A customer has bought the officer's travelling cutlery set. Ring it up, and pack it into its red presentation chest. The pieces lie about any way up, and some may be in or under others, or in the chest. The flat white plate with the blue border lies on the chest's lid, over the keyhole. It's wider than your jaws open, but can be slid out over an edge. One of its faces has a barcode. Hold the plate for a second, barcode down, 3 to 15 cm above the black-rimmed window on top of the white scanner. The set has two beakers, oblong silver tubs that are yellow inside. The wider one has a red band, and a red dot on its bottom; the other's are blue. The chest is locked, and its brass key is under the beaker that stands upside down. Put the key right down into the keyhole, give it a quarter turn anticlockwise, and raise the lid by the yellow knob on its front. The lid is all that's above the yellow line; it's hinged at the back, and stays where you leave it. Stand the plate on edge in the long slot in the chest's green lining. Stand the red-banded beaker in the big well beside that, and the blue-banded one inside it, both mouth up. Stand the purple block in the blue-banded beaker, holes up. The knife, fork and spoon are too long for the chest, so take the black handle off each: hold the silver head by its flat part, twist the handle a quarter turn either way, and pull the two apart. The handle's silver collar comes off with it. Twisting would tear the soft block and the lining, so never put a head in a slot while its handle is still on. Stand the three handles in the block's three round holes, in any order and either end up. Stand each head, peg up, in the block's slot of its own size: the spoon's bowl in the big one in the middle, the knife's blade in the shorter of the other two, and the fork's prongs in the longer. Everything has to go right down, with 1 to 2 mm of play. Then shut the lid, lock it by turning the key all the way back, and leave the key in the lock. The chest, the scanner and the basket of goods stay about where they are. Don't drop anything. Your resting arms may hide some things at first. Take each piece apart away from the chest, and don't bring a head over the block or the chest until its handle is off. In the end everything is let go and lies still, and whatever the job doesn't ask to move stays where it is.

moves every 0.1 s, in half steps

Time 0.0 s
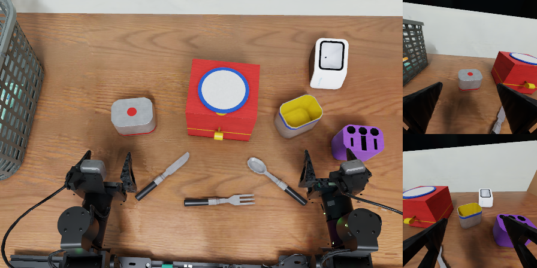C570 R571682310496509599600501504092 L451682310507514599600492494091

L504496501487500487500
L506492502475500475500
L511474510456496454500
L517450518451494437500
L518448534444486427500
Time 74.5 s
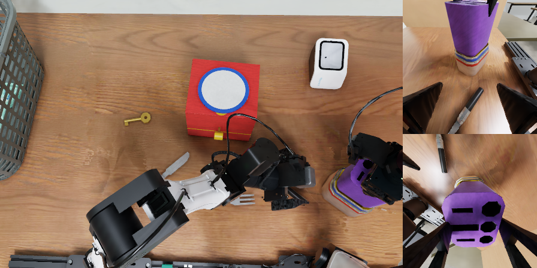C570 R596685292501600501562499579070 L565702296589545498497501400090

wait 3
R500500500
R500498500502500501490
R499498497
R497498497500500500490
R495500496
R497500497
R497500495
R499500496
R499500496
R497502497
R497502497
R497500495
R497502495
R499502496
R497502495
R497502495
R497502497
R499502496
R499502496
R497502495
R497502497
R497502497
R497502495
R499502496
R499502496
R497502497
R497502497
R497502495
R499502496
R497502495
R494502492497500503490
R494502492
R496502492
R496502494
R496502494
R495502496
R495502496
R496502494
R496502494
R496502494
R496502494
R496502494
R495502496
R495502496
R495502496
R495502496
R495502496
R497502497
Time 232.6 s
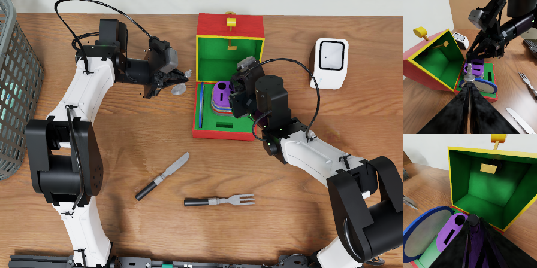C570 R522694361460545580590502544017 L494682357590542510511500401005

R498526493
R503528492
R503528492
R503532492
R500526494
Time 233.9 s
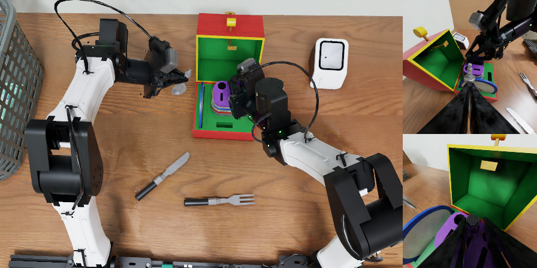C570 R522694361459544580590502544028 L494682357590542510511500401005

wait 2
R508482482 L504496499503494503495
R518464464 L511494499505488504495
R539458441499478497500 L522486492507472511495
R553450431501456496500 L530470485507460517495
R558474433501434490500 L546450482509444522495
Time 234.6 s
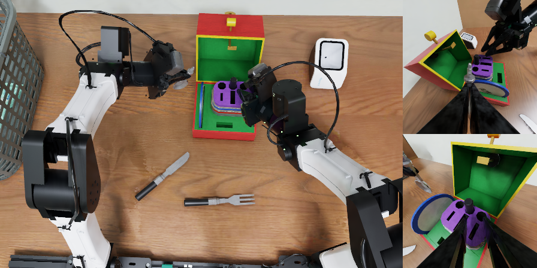C570 R530692353453550573585504552029 L497681359586543527522516404005

R546498433501416485500 L554448484511432525495
R528512436503406486500 L547470497506422527495
R517494451511402491500 L539488511506416527495
R510468482527408509500 L525490519513412519495
R513458500537414523500 L517482518520408511495
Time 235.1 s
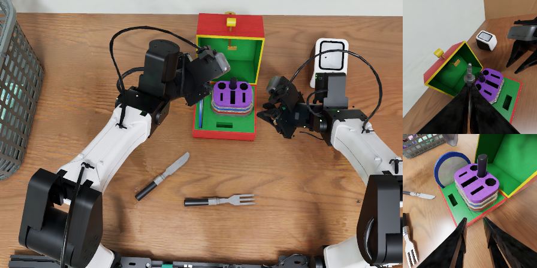C570 R541699341429561534551513585029 L513674358563549560551532420005

R505458523542432531500 L508468507525404489495
R497460541545448534500 L503454497530400472495
R490464530538466525500 L496462488529402451495
R493468515528480518500 L490470486530404436495
R496470505520488511500 L483496488522414434495
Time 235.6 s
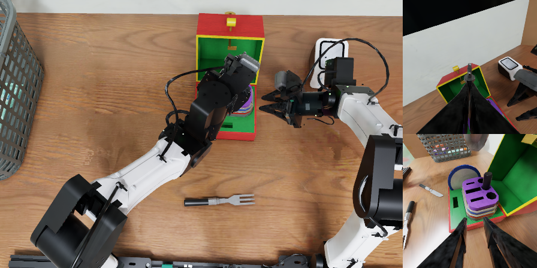C570 R541697345414546522527506596029 L524662357535515592589526462005

R500474506514494509500 L480536489513422441495
R504480508511496506500 L471564486504436457495
R504482508509498505500 L467566480503448467495
R504484508507498504500 L463566479499462478495
R506484508507498504500 L467572478497474489495
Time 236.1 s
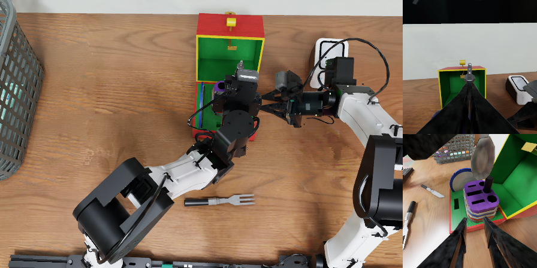C570 R540696345413544521526504597029 L524671356510502599599503490005

R506484508508498503500 L475546485498482493495
R506486508508498503500 L487518489500488494495
R506486508507498504500 L491500491500490494495
R504486508505500504500 L491498491502490494495
R504486508505500504500 L491498491501492496495
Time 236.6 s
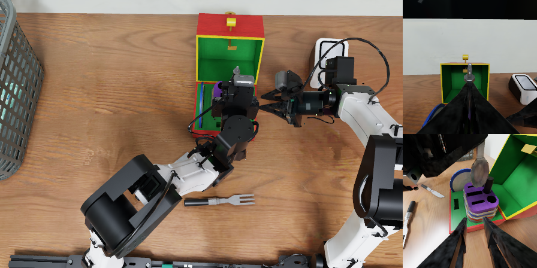C570 R540696345413544521525503597029 L523674355507503600600501493005

R504488508505500504500 L492498491501492496495
R504488508505500504500 L493498489501492496495
R504488508505500504500 L493498489501492496495
R504488508505500504500 L492498491501492496495
R504488508505500504500 L492498491501492496495
R504488506 L492498491501492496495
R504490506 L493498489501492496495
R503492505 L493498489501492496495
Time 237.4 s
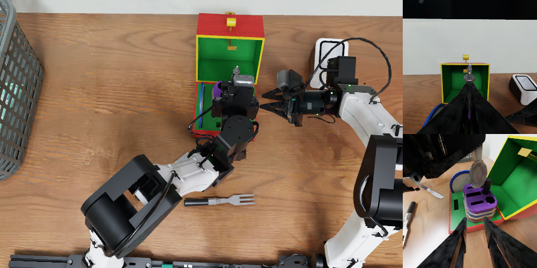C570 R541695345412542522525503597029 L523674355506503600600501494005

R501494504 L492498491501492496495
R501494503 L494498492501494496495
R501496503 L494498492501494496495
R501496503 L494498492501494496495
R501496503 L494498492501494496495
R501496503 L494498492501494496495
R501496503 L494500492501494496495
R501496503 L496502492
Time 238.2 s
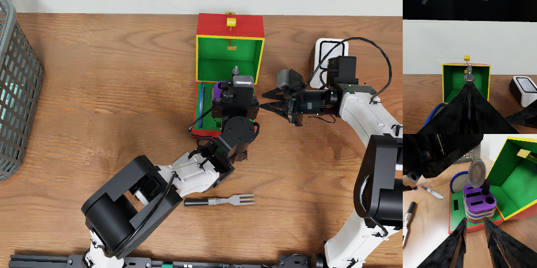C570 R541694346412542522525503597029 L523674355504501600600500496005

R501496503 L496504494
R499496502 L497504495
L497506495
L499506496
L499506496
L499506496
L494506492491500495495
